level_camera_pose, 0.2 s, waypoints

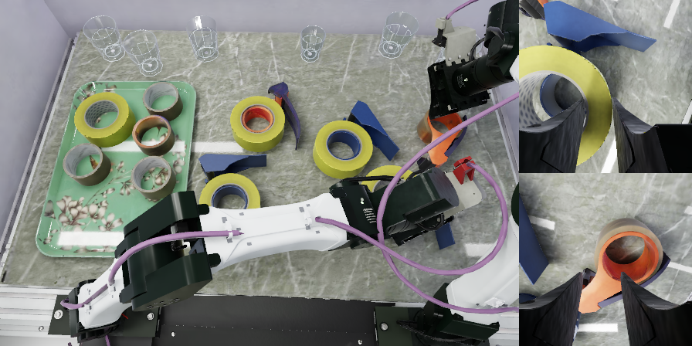R 376 621 415, -12 92 38, 96 1 29, 39. L 273 624 180, 72 64 26, 35 0 -94, 28. Camera 731, -1 92 40, 100 2 0
R594655354488592538596501529039 L568656295572564526535500406028

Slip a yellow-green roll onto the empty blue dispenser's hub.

R594655354488592537596501529039 L570660295572565526535498407009
